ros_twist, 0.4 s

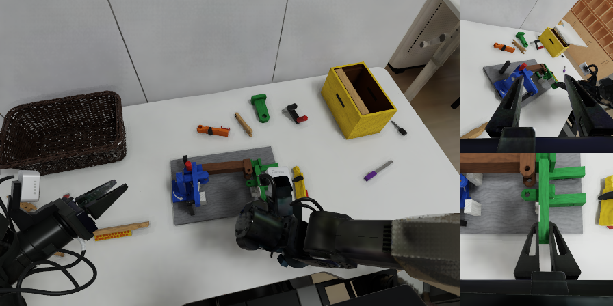R 248 -81 79, 72 2 -70, -6 -99 -9, 12. L 275 194 226, 58 -79 -18, -56 -55 62, 50. Camera 43 44 671, 49 -11 -86, -22 -98 0

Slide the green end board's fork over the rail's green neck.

right_twist: {linear: {x: 0.017, y: -0.003, z: 0.002}, angular: {x: 0.00, y: 0.00, z: 0.00}}
right_gripper: {position: 0.000}
left_twist: {linear: {x: 0.000, y: 0.000, z: 0.000}, angular: {x: 0.00, y: 0.00, z: 0.00}}
left_gripper: {position: 0.050}
